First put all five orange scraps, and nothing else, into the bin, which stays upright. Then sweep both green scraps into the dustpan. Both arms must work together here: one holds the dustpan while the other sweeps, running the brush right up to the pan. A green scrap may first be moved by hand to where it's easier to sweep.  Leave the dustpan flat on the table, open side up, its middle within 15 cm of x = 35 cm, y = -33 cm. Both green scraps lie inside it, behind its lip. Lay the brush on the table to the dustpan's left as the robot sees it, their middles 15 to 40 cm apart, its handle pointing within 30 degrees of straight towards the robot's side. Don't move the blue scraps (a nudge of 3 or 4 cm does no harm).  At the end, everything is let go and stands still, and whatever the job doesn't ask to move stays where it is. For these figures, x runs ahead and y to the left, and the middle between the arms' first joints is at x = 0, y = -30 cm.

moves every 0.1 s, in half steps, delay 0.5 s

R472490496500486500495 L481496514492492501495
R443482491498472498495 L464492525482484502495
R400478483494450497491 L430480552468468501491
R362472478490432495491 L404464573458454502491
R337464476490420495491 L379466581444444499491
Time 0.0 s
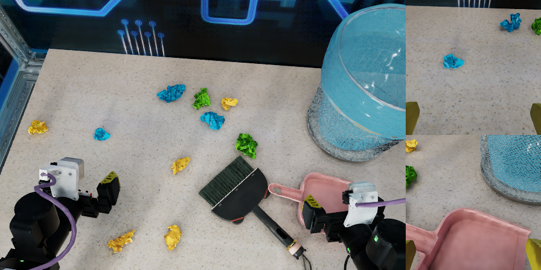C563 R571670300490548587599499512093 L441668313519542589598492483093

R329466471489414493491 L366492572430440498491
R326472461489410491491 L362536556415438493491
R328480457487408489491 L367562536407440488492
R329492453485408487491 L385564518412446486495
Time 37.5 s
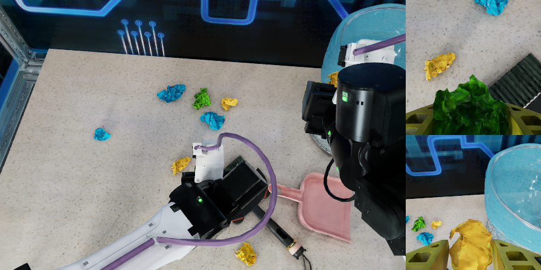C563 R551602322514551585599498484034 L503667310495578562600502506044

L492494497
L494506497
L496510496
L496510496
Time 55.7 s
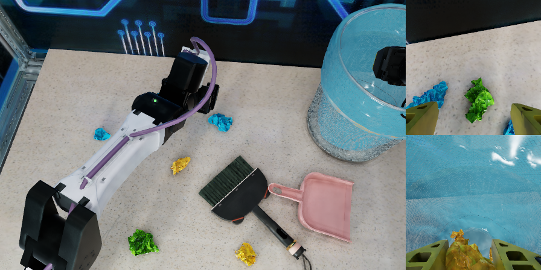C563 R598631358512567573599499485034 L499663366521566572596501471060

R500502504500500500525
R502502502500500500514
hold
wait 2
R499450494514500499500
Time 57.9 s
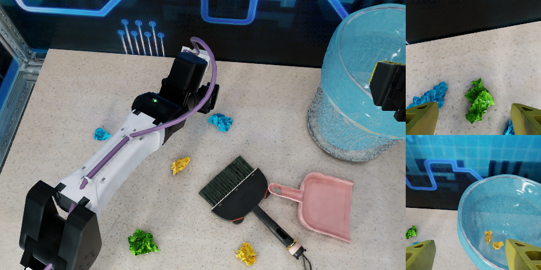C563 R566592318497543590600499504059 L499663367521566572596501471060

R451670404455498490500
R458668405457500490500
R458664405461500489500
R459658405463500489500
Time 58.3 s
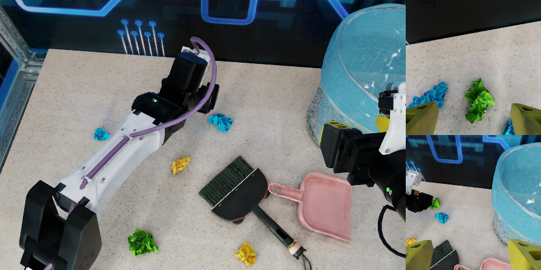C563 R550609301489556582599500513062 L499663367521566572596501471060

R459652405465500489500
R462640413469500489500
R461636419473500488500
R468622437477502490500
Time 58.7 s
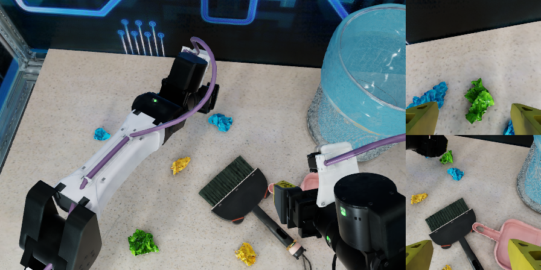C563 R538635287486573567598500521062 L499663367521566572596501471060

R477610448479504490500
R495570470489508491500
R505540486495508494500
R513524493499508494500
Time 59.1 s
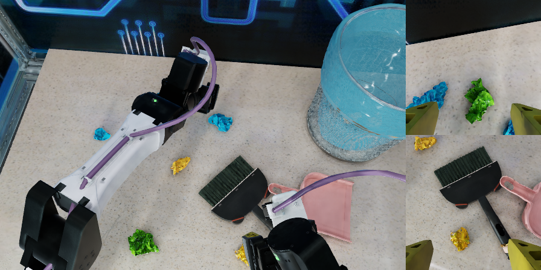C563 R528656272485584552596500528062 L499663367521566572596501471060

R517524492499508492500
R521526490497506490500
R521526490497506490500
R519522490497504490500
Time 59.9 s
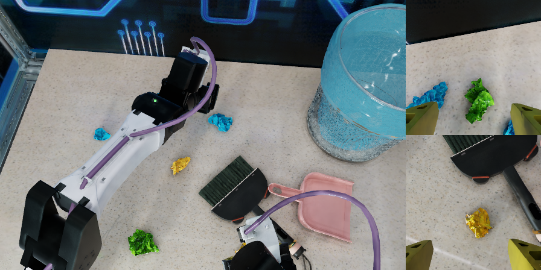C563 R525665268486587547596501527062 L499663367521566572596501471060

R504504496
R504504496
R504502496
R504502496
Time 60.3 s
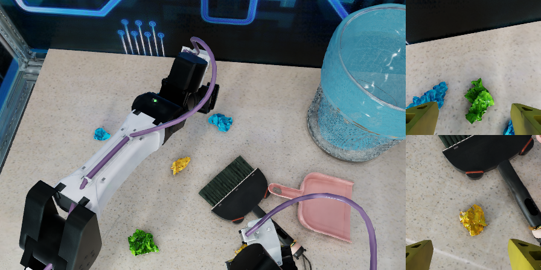C563 R526666268488587547597499526062 L499663367521566572596501471060

R504502496
R502502496
R502500498
hold
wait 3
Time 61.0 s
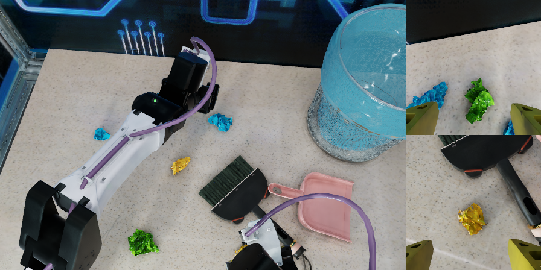C563 R527667267489588547597498526062 L499663367521566572596501471060

R497524510502488502500 L503528512500506500500
R496550518500476502500 L506556524500512500500
R489576529500470502500 L513584535500516500500
R477580540503468508500 L516614545498516502500
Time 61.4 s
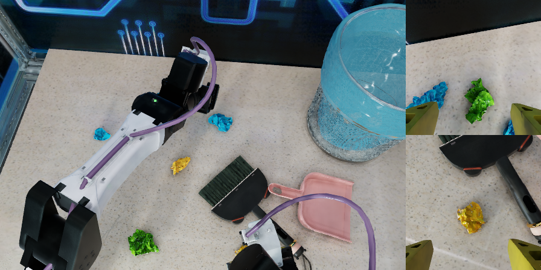C563 R527667267490588546597498526062 L499663367521566572596501471060

R464564543509474511500 L514612545496512502500
R460546544511480515500 L514586541498510500500
R461526540514486517500 L511550529502508500500
R469516533512492517500 L507532515502506500500
R474508524509494515495 L501528508
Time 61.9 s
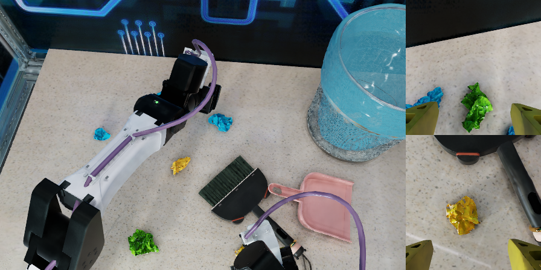C563 R530679268491591540594494534062 L501670370524565572595501467060

R478504520509496513495 L501528508
R483504514505496512491 L501530506500504500495
R487504509505496510491 L501532506498504500495
R491502509503496508491 L498534504498504500491
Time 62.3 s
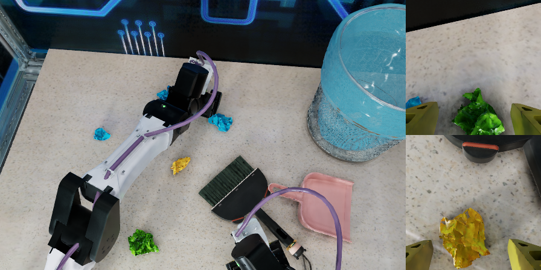C563 R528687270487590541591495541062 L502681374526566571594501465060

R493502507503498506491 L498536502496504502491
R493502507503498506491 L498536502496504502491
R493502507503498506491 L496534502496504502491
R493502507503498506491 L498518502498502500491
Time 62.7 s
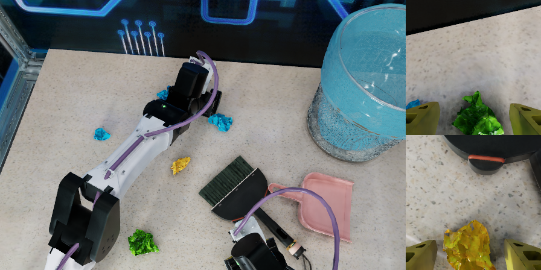C563 R526687272484589543591496541051 L503680375526564572594501465055

R495502507501498506491 L498500502500502500491
R494502505500498504495 L498498502500500500491
R496502502500498502495 L500498502500500500491
R498502500500498502495 L500498500500500500495
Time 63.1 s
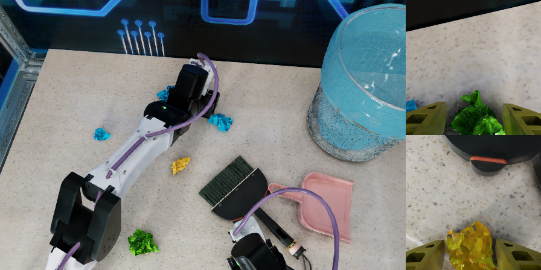C563 R526688272484589543591497541039 L503684374527566571593501464041

R500502498498500500506 L500498498500500500495
R498464500500500502500 L500462498502500500495
R496424500505500506500 L502428500506500497506
R500380502504500504500 L502398500510500495500
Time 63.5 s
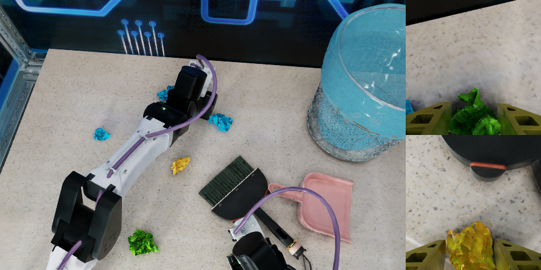C563 R525688273482588545591498542039 L502685375527565571593501463037

R501340508507502505500 L500368498512500495500
R514326523510506505500 L502352500513500493500
R538340525510510503500 L502340502515500493500
R563360531510514499500 L502358504515500493500
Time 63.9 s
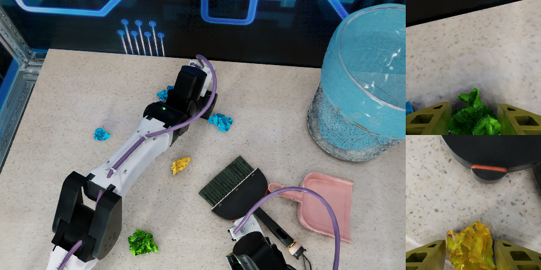C563 R525687273481588544591498542039 L502685375527565571593501463037

R572368540512516501500 L502386500512500495500
R573362550518516502500 L500414496508500495500
R569354554524514504500 L497426494506500497500
R563348553529514506500 L500428496506500497500
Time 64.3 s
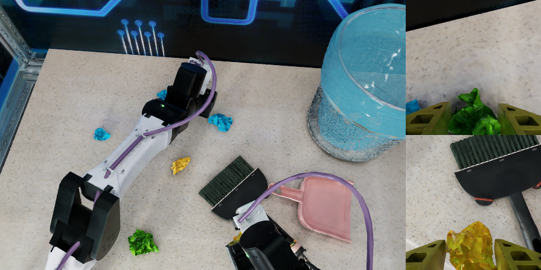C563 R524663278477583551592501540039 L502678375528565571593501463037

R561346553531512507500 L500426496508500495500
R552360542529510507500 L500424498510500495500
R545376532525508506500 L502434500510500495500
R525414512516504503500 L500464500
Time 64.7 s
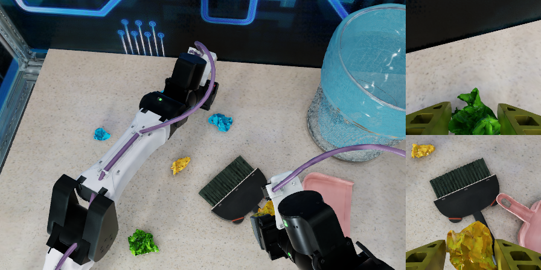C563 R537643290483577561596499528039 L502673375528563572593501463037

R510442499510500501500 L500508498
R503464492 L500536498494500503500
R501468490 L500540498494500503500
R501466492 L500536498494500503500
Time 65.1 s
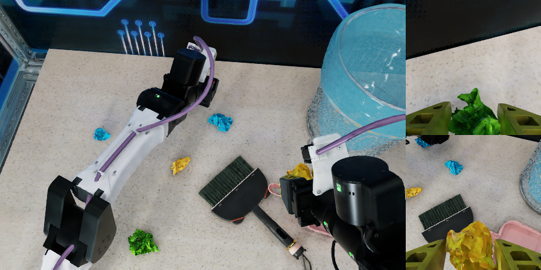C563 R545626299485568572598499521039 L503661376530559575593500463037

R501464492 L500532500
R501466494506500501500 L502526502
R501472494 L502524502
R501482494 L502524502
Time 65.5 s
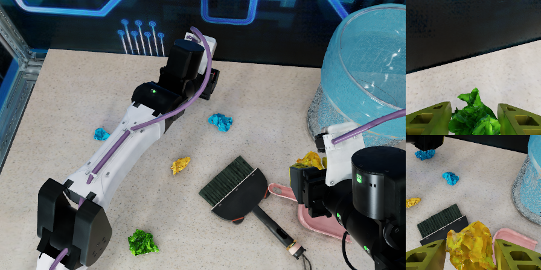C563 R546625300485568572598498521039 L502660375530558576593500463037

R502488496 L502518502
R500492498
L502490502
L502484502
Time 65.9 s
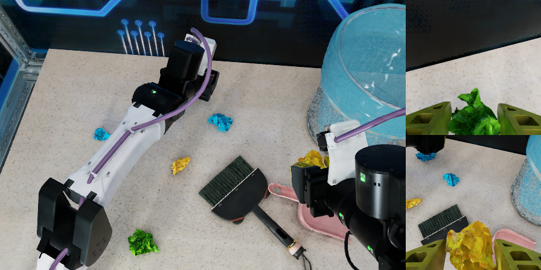C563 R546622299485567573598498521039 L502661375529559575593500463037

L500490500
hold
hold
hold
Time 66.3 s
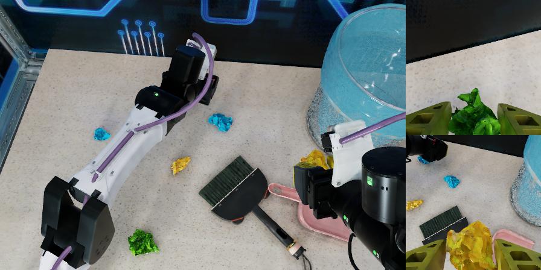C563 R546621299485566574598498521039 L502664375529561574593500463037

R511476513506504501500 L496448482506502497500
R522452526512508503500 L493398468513506493500
R545420552520514504500 L484384429513516493500
R563410573525518506500 L484354409521526490500
R579422595524522504500 L481366381521536492500
R584444613520520500500 L480398365520544494500
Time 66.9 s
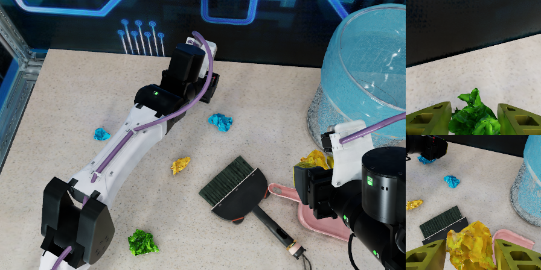C563 R546620299485566574598498521039 L502665375529561574593500463037

R590466629518520500500 L477452349510548499500
R595472638518518500500 L476488343502550504500
R597486642516516501500 L480498363500546504500
R599494644516514501500 L483494381502540504500
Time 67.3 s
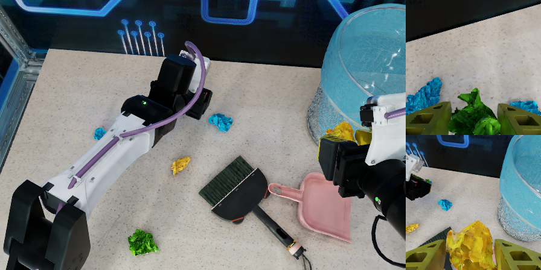C563 R556602307491553584599499511039 L497659358534566567589500455037

R599508644514512499500 L488480405506534501500
R599518644510512499500 L488476415508530499500
R588546631502510500500 L491474420508528499500
R576574616492508501500 L489476419506528499500
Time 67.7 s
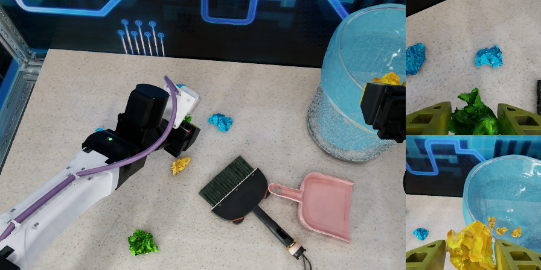C563 R574597325503548588600499497039 L492661332546571554577499436037

R549614582478504504500 L488480415504526502500
R529640560466502505500 L486484409502526502500
R511658535458500506500 L484492405500526504500
R504660526459498508500 L483498403498526504500
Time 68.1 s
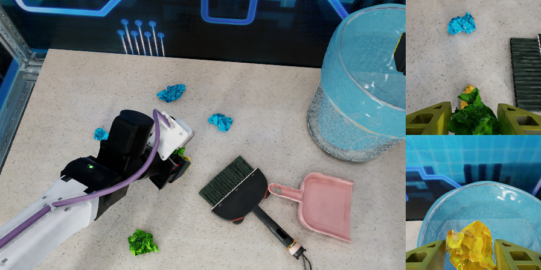C563 R592596348513542590599499486039 L488661317552573545566500425037

R504656518459498508500 L487522395495530507500
R503646516462498507500 L492546386491532509500
R503610514472500504525 L506576407491528509500
R503582508480500504525 L520594432495524507500
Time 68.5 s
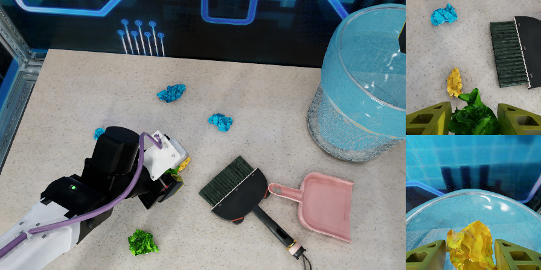C563 R597608357514550586599499484039 L486660307555573541559501420037

R502506498500500500514 L531588469500516502500
R501442490516500499500 L536584497504510498500
R498386480532500497500 L527558506508506495500
R496328476548500494500 L517534507509502493500
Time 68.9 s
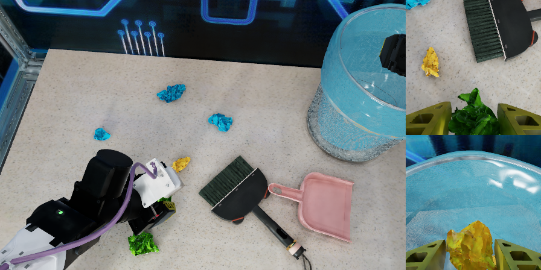C563 R597624358513563577599498485056 L484669292555578530548499412037

R465314471554500493500 L512516503509502493500
R435332470550502494500 L510512499506502495500
R389414472528504498500 L505512493504502498525
R356478479512506501500 L503512490500502500525
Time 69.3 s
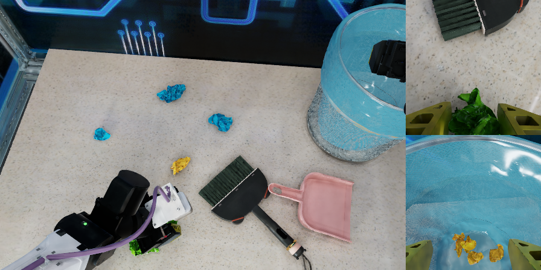C563 R597619355513561578599499485063 L487682290555580525544498410037

R346528482496510502500 L503470490504502498514
R354546479490516503500 L503430492506502495500
R369548467490522503500 L499390492506500495500
R374560455486524503500 L497354494508498495500
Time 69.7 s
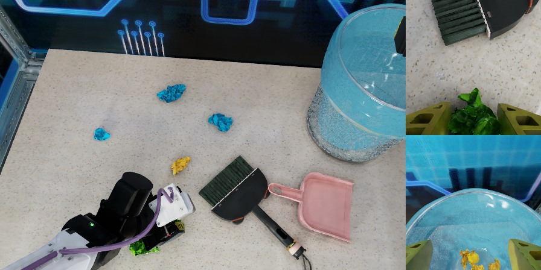C563 R589593348513542590599498486063 L489683292557578528544500410047

R381584450482524502500 L464358499502480502500
R385598448480524502500 L423390493493464511500
R395624453476524502500 L379446491480442520507
R402642458474524500500 L347482497472426525507
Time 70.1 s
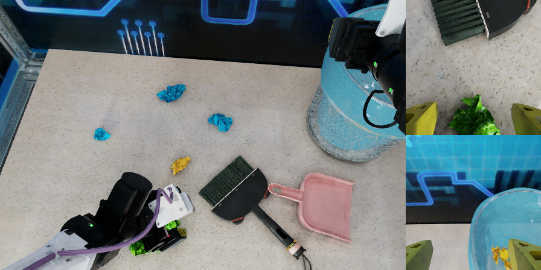C563 R555595343509544589599499490063 L489674292558576529544501410061

R409670466470522499500 L336500502468418525506
R409696472468520497500 L336500504470416523500
R411708472465520495500 L346488504476418518500
R411704470468518497500 L354478501479422516500
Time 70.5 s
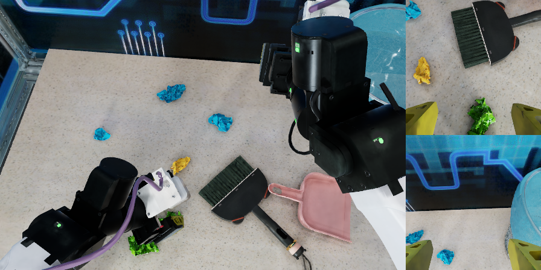C563 R531602334510549587599502488063 L480657293551577538557502418066

R411696466470518497500 L377472497483434512500
R412690462472518498500 L397472495487444511500
R414680461474518498500 L435480490491464509500
R418668463476516498500 L463488485495478507500
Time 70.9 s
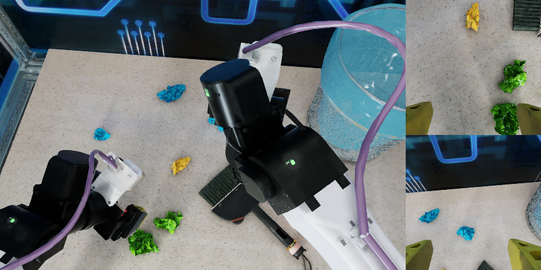C563 R516620329511559580599503485063 L459658296529586541582499443070

R433642468480514498500 L481492486496488504500
R449626470482514496500 L485490489498492504500
R478594478485512493500 L485488491500492504500
R498572482487510493500 L485488493500492504500
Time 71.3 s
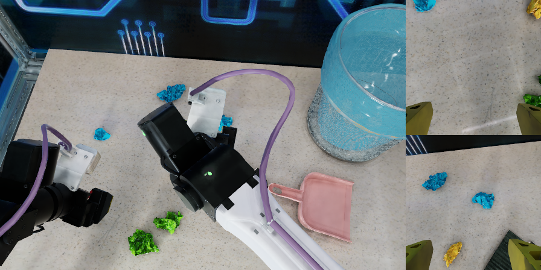C563 R498646323511570571598503482063 L444655297515590541595499469070

R511558483489508491500 L488488495502494504500
R511552487489506491500 L492486497
R511552487491504489500 L496488498
R511552489491504489500 L498494500
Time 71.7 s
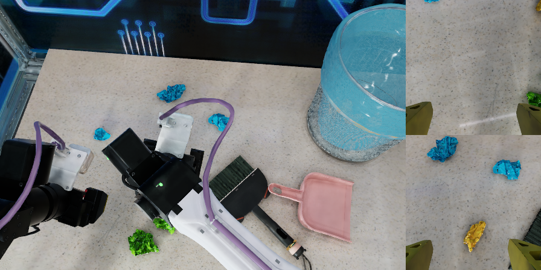C563 R486659320511574566597505478063 L442656296513591539596499472070

R509550489491504489500
R509544491493502491500
R505524493495500492500
R504502498
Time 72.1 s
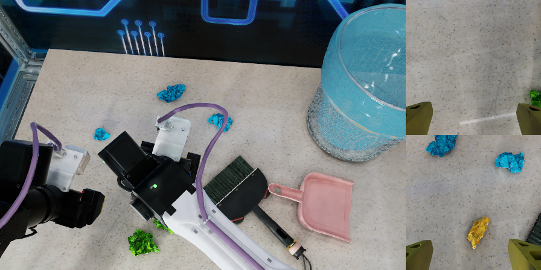C563 R487660320512575565597505476063 L441654295511591540596500474070

R502496500
R500496500
R500496500
R500496500
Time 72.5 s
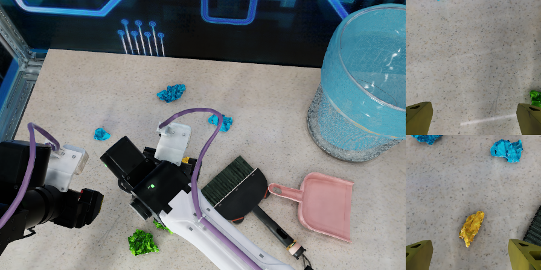C563 R488667319515577562597500475063 L441654296510591540597500474070

R502496502
R502496502
R502496502
R502496502
R502496502
R503524512
R504552520498500498500
R507580530496500496500
R506598542
R506594546
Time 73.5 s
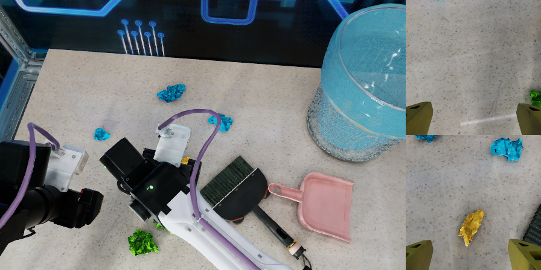C563 R488667318516577562597500475063 L441654296510591540597500474070

R506576548
R501554538503500506500
R496542528503500508500
R494532519503500508495
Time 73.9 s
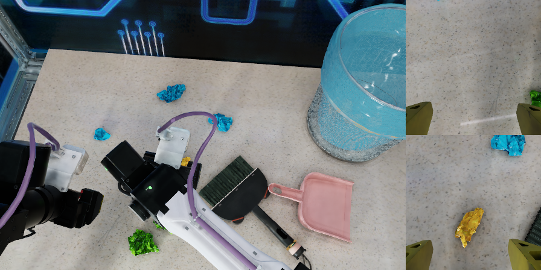C563 R488677320519578560597495476063 L441654296510591540597500474070

R493528517503500508495
R495524514501500506491
R497522514501500506491
R497520512501500506491
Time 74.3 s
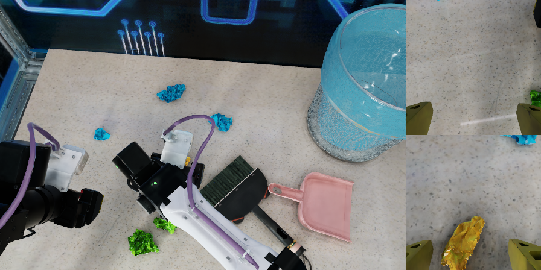C563 R490684323520578560597494475062 L441654296510591540597500474070

R497516512501500506491
R497514512501500506491
R497514512501500506491
R499514512501500506491
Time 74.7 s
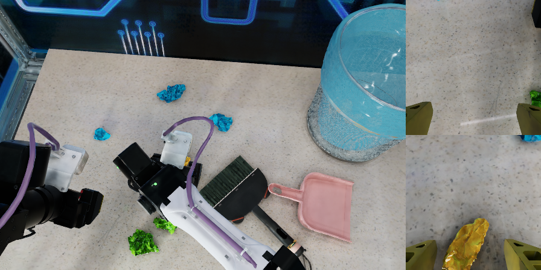C563 R489686323519578560597495475050 L441654296510591540597500474070

R501514508498500504491
R498510502498498502491
R498508498496498502491
R498510496496498500491
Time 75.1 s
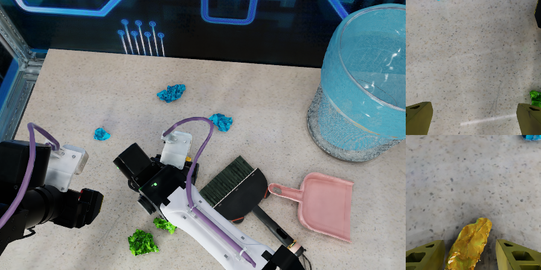C563 R489686324519577561597496475036 L441654296510591540597500474070

R499510494496498500491
R497510492496498500491
R497510492496498500495
R499510494496498500495
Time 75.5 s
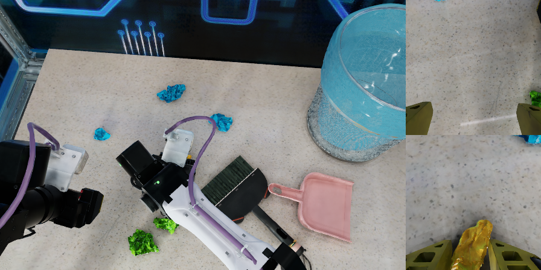C563 R489686326518577561597498475025 L441654296510591540597501474070

R495468484498498502495
R492424479500498504506
R499370468504498504500
R504316459507500505500
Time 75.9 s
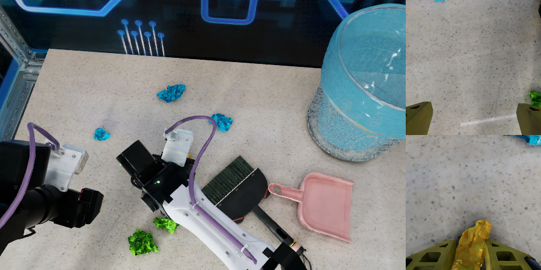C563 R489686326518577562597498475021 L441654296510591540597501474070

R529272467514500505500
R546244480525500506500
R574250499530500503500 L526504496500494498500
R599278509532500497500 L554508493502490496500
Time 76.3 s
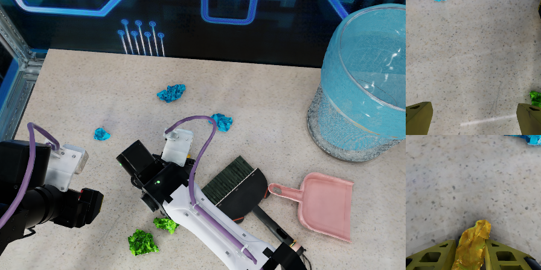C563 R490684324517578559597497476021 L441654296510591540597501474070

R620312521529502491500 L595514490503482492495
R628328535531504487500 L623518487505474490495
R616328542535502489500 L637520488509464489491
R608322541539502491500 L640520492511456489494
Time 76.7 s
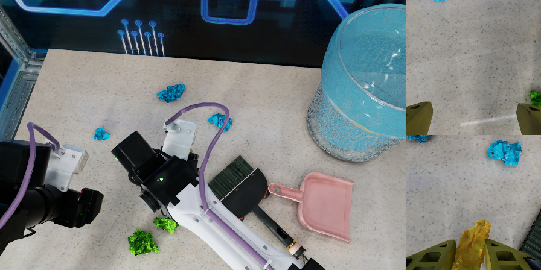C563 R492660321513576564598502478021 L441654296510591541597500475070

R591332532538500493500 L640514498515452487494
R579344527536502495500 L643504505519448484500
R552376518530502497500 L650490513524448482495
R531402507524504498500 L654486513526450482500
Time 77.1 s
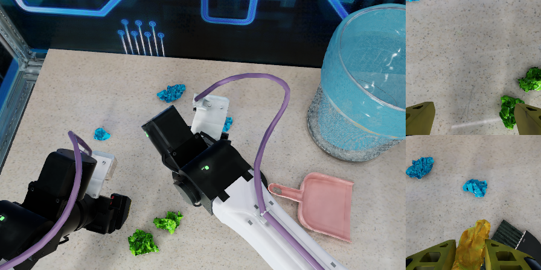C563 R509644325516572567598498479021 L461657292512590541597497478063

R518412500522504500500 L651490509527450484500
R516414499522504502500 L649494503525450486500
R514414499522506504500 L642498497523452490500
R516414499522506504500 L634504492520454494500
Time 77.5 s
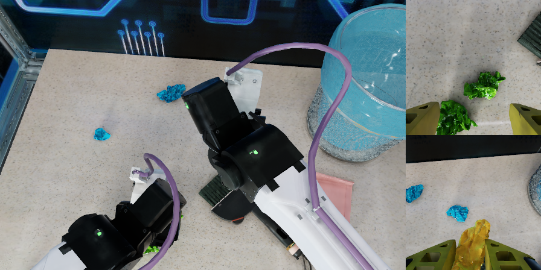C563 R521632331517567573598495481021 L489664288507588546600494495055

R514414499523508506500 L611508488518458500500
R514416499523506506500 L591508488516460505500
R512426499521506506500 L551506487513468509500
R508446501514504505500 L523504488509474513500
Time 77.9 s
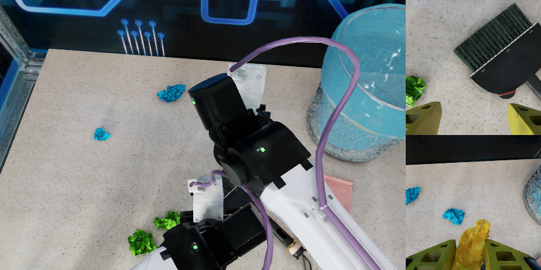C563 R521632331517567573598493483021 L518666288507582556598484512054

R502478502508502501500 L487500489506482518500
R498504504 L475496492505488516500
R496518502 L467498491504492518500
R498520500 L475498492503496516500
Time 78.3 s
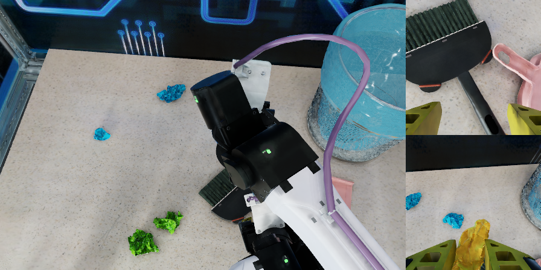C563 R523623330518561578598497480021 L540668287503578562594476525054

R498520500 L479496492503498514500
R498520500 L483496493505498514500
R498520500 L487498493503500512500
R498516500 L492500495503500508500
